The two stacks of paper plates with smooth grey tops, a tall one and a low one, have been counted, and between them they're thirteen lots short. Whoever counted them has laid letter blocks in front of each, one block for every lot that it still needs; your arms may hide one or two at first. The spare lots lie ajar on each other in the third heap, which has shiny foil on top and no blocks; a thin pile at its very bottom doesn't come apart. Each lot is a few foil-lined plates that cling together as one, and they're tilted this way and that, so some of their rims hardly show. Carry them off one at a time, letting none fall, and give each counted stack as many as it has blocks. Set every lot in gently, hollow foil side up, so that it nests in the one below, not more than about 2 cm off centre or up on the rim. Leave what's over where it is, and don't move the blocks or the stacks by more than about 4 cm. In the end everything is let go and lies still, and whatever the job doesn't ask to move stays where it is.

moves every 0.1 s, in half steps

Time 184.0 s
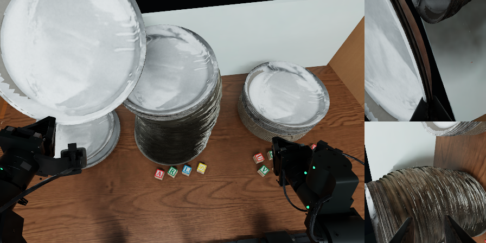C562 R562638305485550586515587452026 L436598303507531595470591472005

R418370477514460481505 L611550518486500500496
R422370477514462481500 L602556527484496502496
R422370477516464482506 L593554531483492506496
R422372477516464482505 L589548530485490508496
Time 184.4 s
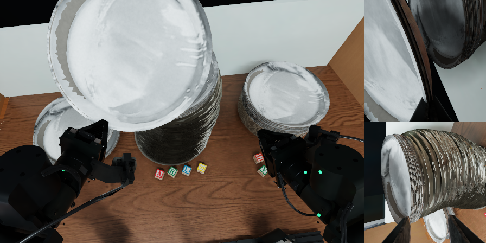C562 R544615299465547581534587465034 L465601302522534592461589476004

R426380482516468484505 L575544533485488508496
R427388488518470484500 L566538536487486509496
R432430511516476486500 L547526527491484505496
R440466530513480487500 L536518516494482503496
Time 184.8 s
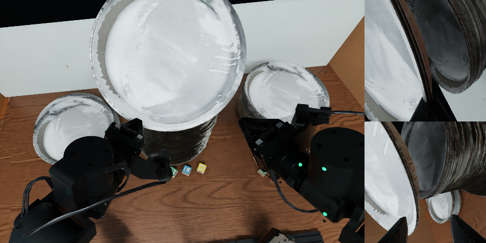C562 R533600298454544577543587477037 L479605305522538590456586474004

R458502534509488489500 L513514511494484501496
R466510530507490495500 L498514514494484499496
R481514512503492494500 L492518515494486499496
R492506499502494496500 L496518514494490499496
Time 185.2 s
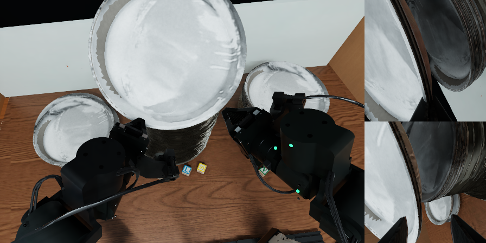C562 R526602305452545576548585480037 L480604304518538591458586472004

R499496494 L501520512494494501496
R499496494 L503522512494494501496
R499496494 L503520510494496501496
R498498496 L503518508494498501496
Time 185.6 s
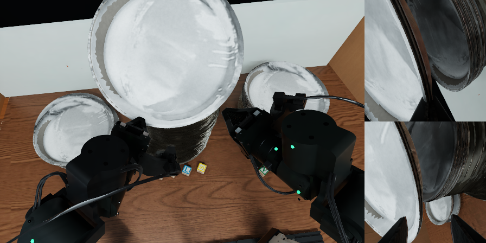C562 R526602305452544576548586481037 L480605306516539591458586470004

R500498496 L502514504
R500498496 L502510502
L500506502
L500504502
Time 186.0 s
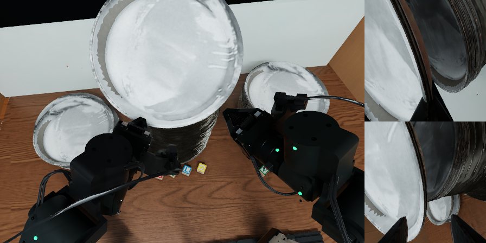C562 R526602304452544576549585482037 L480606306516540590458586469004

L500504500
L502504500
L502504500
L502504500
L502504500
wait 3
R492508519
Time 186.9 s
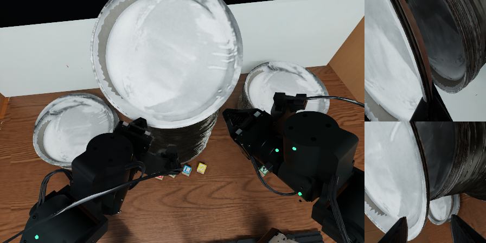C562 R526602304451543576549586482037 L480606306516541590458585469004

R484518536
R479524544
R479528544
R481522540
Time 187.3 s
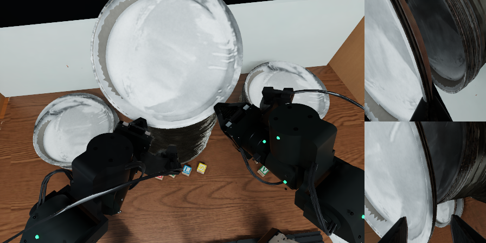C562 R522604309450542576548586484037 L480606306516541590458585469004

R484520538
R488516531
R493512523
R498510518
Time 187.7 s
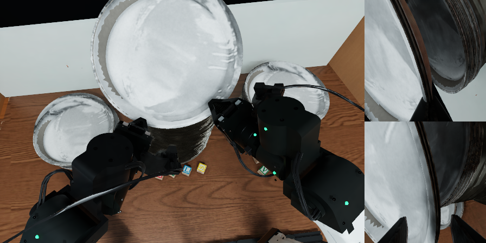C562 R520605312451543576549586483037 L480606306516541590458585469004

R500508516
R500508514
R500508514
R500508514
R500508514
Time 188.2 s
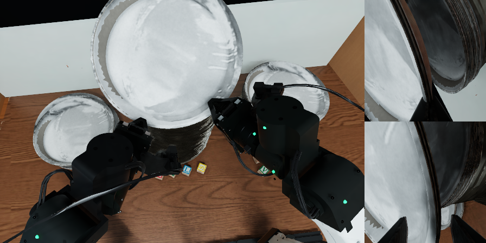C562 R520606313451543576549586483037 L480606306516541590458585469004

R501506512
R501502506
hold
hold
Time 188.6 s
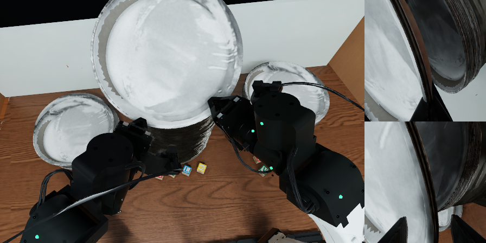C562 R520607314452544576549585482037 L480606306516541590458585469004

R500498500500500500468
R500498500500500500468
R500498500500500500487
hold
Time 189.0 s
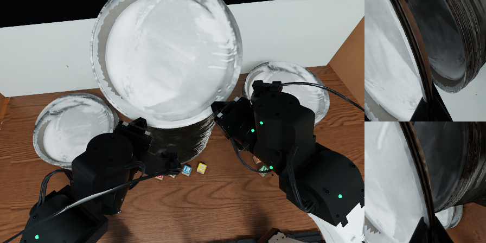C562 R520607314452544576549585481005 L480606306515541590458585469004

hold
hold
R500496498502500500506
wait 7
R502498498500500500490 L500500500500500500528
L500500500500500500528
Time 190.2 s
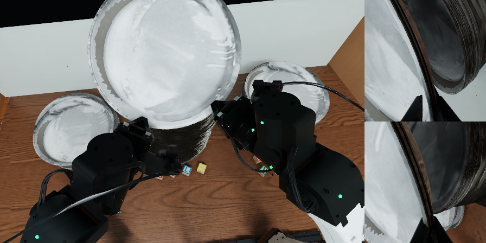C562 R520606314452544576549585482004 L481607306516541590458585469022

L500498500502498500518
hold
L496498502
hold
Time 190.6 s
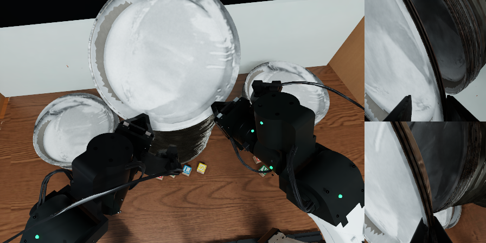C562 R520607314452544575550585482004 L481607306516541590458585469031

L494492483
L492484465
L486474444
L478454431505496494500
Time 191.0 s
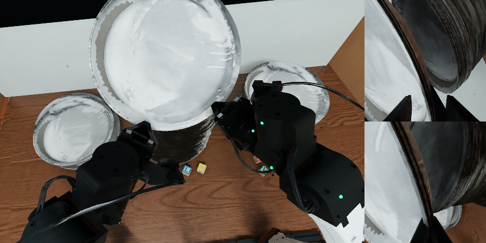C562 R520607314452544575549585482004 L481608302516544588454583467031

R518496502 L456464427503486488500
R536496504 L437482431498478484500
R563492497498506502496 L417532465492468483500
R580484485496510502496 L408566498490462479500
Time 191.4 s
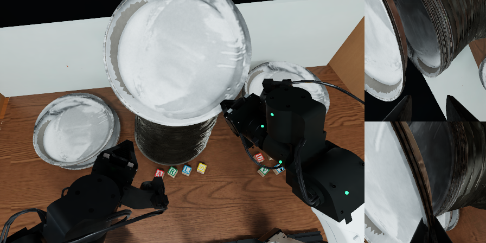C562 R525608316454547576548585477004 L474606291512545589458583464031

R604474473493516505496 L404604515484462482500
R620466469495520508496 L415620521480468484500
R630476474493522509496 L427626520476476483500
R629488482491522509496 L431626520476480481500
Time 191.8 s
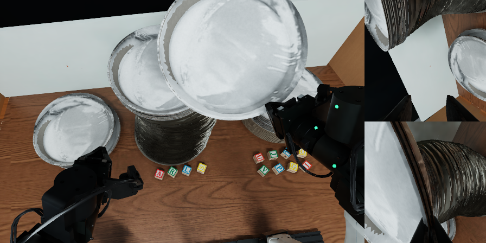C562 R552605312470552580537583459004 L452627294490552585478582447031

R619508495487520509496 L433624521476482481505
R614526511485518508496 L433624521478484481505
R608550526483518508496 L433624521478484481500
R603564534483518508496 L433624521480484482500
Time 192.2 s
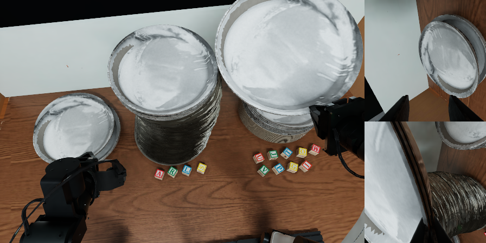C562 R575610313484559579522580445004 L436647298480562576495577436035

R588590544481520508496 L433622521480482482500
R579610553479524508496 L431622520480480482500
R558630555477528509496 L427626522478480481500
R547636548475536509496 L425630522478478479500
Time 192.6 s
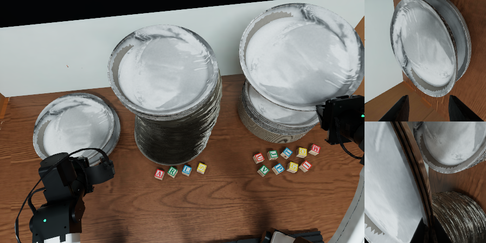C562 R588627323492566575510575435004 L422667301473571565512570429035

R533638546475540507496 L431624522478478481500
R517640550475540507496 L437620523480480482500
R512642552475542507496 L453606525484482482505
R514644554475544507496 L467596524486482484505
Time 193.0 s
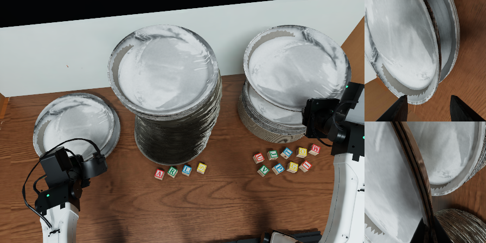C562 R590645332500572569498569428004 L412684305470578555523562425038

R520646551477540505496 L481576524491488487500
R525650545477532504496 L486562519495492489500
R522632523484522502496 L491540507497494494500
R515616508488512499496 L494526499497494494500
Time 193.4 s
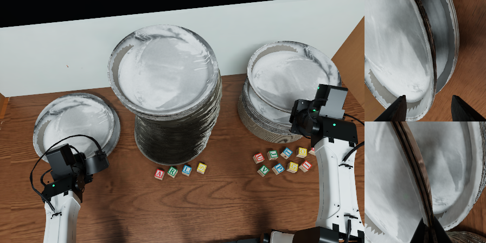C562 R593667341509577563483563424004 L409693309471580552527559424040

R504592496490506499496 L496516496499496494500
R501576492492502499496 L496514498499496494500
R499554492492502497496 L496514496497496494500
R497538492492500497496 L496512498499496494500
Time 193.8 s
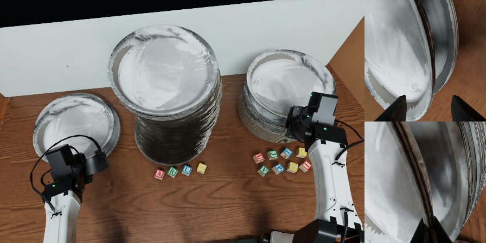C562 R594676341509578561481562424004 L409694309471580552528559424040

R497526494494500497496 L498510498
R497524494 L502506498
R497524494494500497496 L504504500
R497524494494500497496 L504504500
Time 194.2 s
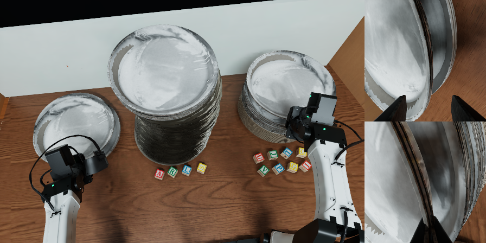C562 R594677341510579561481562423004 L409695309471581551530559425040

R497520494
R498512496
R500506498
hold
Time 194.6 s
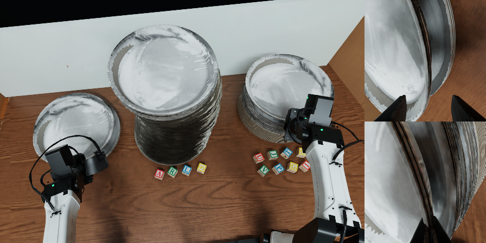C562 R594679340510580560482560422004 L409695309472581551530558425040

hold
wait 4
R504506498
R508512497
R508514497
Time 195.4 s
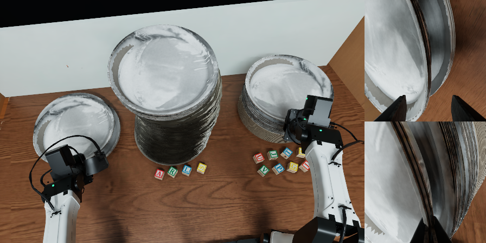C562 R594680340511580560482560422004 L409695309472581551530558425040

R506512497
R506504497500498500514
R504498496500498500509
R503480490500498500506
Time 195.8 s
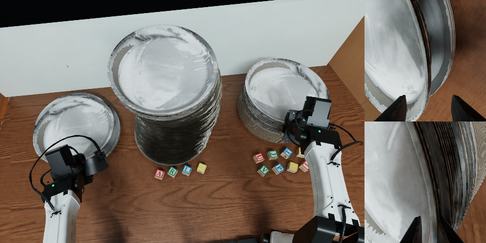C562 R594681340510580559482560422014 L409695309472581551530558425040

R502466486
R499442470504498498500 L493520511
R497420457510498497500 L488542521500498498500
R492414431529498495500 L487554523
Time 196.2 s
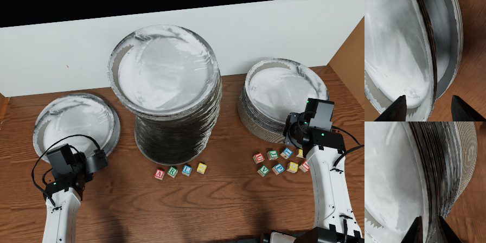C562 R592676335511580560482561422013 L407699312471580552530559426040

R488424408541498493500 L490552519494500497500
R482460391539498492500 L492536519
R479488397531498495500 L490526517
R485504420523498496500 L492516513
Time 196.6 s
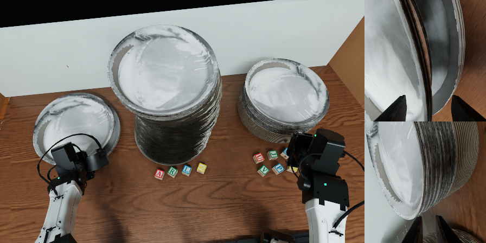C562 R590668320515564575485577438013 L406705314472581551531558425040

R489506438516498498500 L495510509
R494504465508498499500 L499502508502500500466
R500504484 L499496508502500500466
R503506494 L500498504500500500485
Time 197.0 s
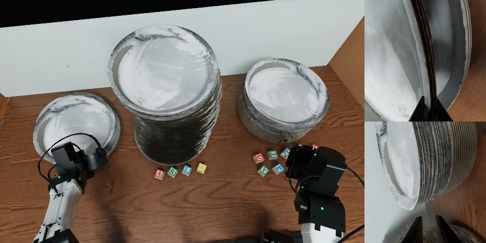C562 R588667313516557581486582445013 L405706316471581552532559426005

R502508496
R502508496 L504502500
R502506496
R500504496 L502482504504504500490
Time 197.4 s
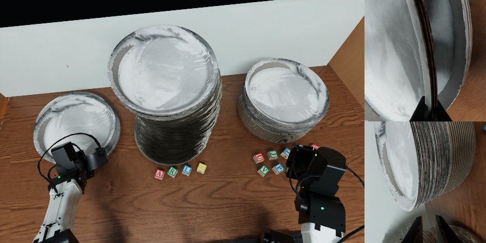C562 R588668313515557581486582445013 L405706316471581552533559426005

R500504498 L499462508512504503496
L497444512514504502496
L496430514516504502496
L496424520518504502496
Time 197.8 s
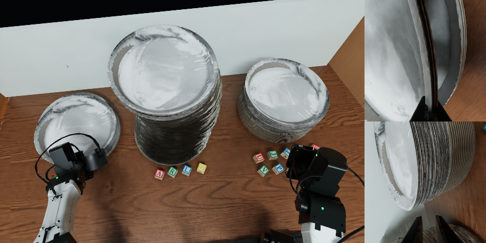C562 R588668313515557581487582444013 L405704314473582551533558425004

L491418525522502502496
L489424525522500504496
L487432523519500506496
L490440521517500506496
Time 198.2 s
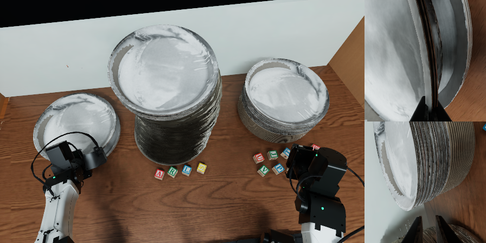C562 R588668313515557581487582444013 L405702315474581553532558426004

L490444519517498506496
L490444521517498506496
L490444521517498506496
L490450517516498504496
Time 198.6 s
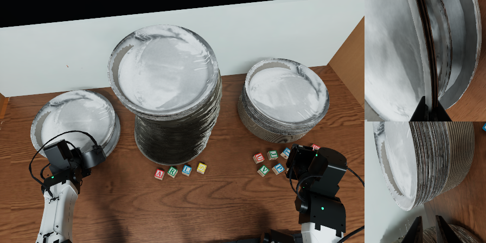C562 R588668312515557581487582444013 L405697317473578556531562428004

L493470511510498501496
L497488506
hold
hold
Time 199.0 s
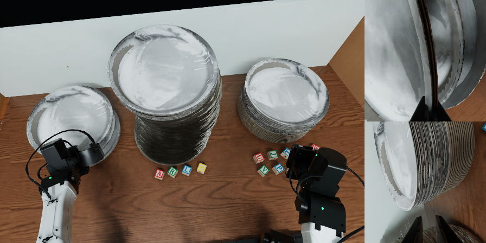C562 R588668312515557581487582444013 L404695317472577558531564430004

hold
L500482498
L500464496
L495434491504504502496
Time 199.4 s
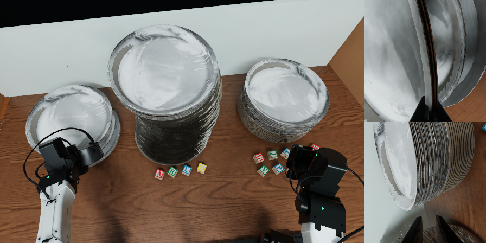C562 R588668312515557581487582444013 L404692317473577558532564430004

L487412487508510505496
L482386482513518508496
L482372482515524512496
L484362482519530514496
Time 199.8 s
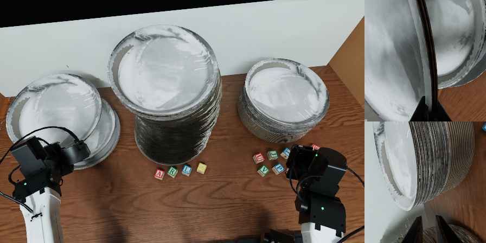C562 R588668312515557580487582444013 L399672314473572564528569434004

L486358484523534515496
L486356484523536515496
L490356485523538515496
L493356489525538515496
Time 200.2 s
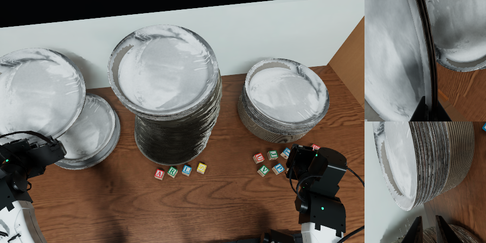C562 R588668312515557580487582444013 L394649310475562574517578440004

L492362495525538513496
R482478496502492498500 L500372500521540510496
R467458490504486496500 L508376501521540508496
R447424488509476493504 L540380502523540509496
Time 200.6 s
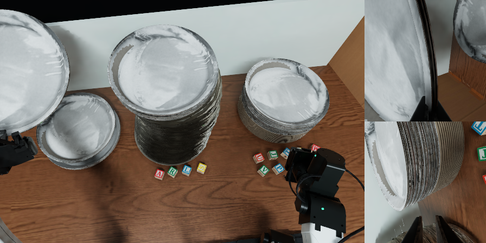C562 R587670310512562578487579440014 L392619307483547587501588453004

R431384490517466488500 L566384501525540509496
R417358489524460485506 L606414502515540508496
R407354484524456485500 L626442504506538505496
R404352479522454484506 L642482512498536504496
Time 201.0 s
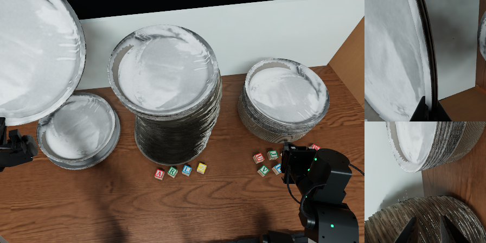C562 R573652307499556583503583445021 L409602306497537593488592463004

R404350475522454484500 L650500513497532508496
R406356477520456484506 L650516507495526508496
R410364480518458484500 L640530508491518507496
R416366480518460482505 L625542516487512505496
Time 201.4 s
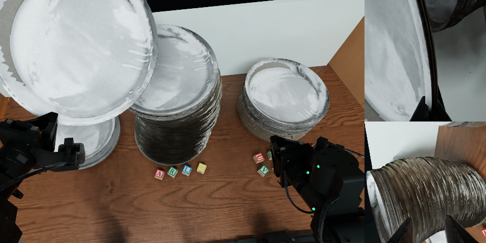C562 R556630302478550584522586454029 L441598305517533593473592472004

R418366479520462482500 L614550525483508506496
R420366479520464484506 L603554532483504508496
R420366479520466484500 L599550533485500510496
R423374483520468486505 L583544531487496511496
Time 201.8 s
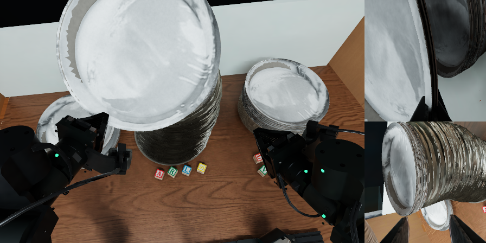C562 R541610298461548579539586467036 L465601306530536588466590474004

R425384490521470488500 L569542534487494511496
R434424511519476490500 L548540536487488511496
R440458530517480492500 L539530531491486507496
R456492533511488493500 L516518520495484506496
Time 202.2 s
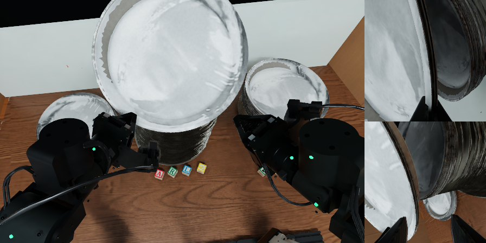C562 R530601301454547576548585477038 L476605308531541586462588471004

R465500528510492497500 L498512516498486504496
R479502510508494499500 L492510517498488504496
R488500499504494500500 L496512516498490504496
R495488489506494501500 L498514516498492504496
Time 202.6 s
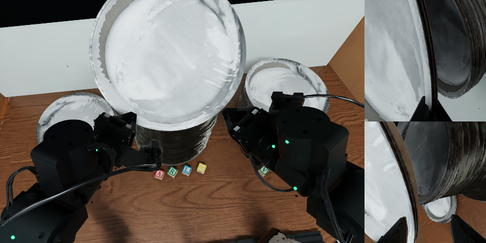C562 R527604306454547575550584478038 L476604308528541587463588470004

R497484488508496503500 L498516516496494504496
R497484490508496503500 L500516514496496504496
R497484492506496503500 L501514510496498504496
R497490494 L502510504
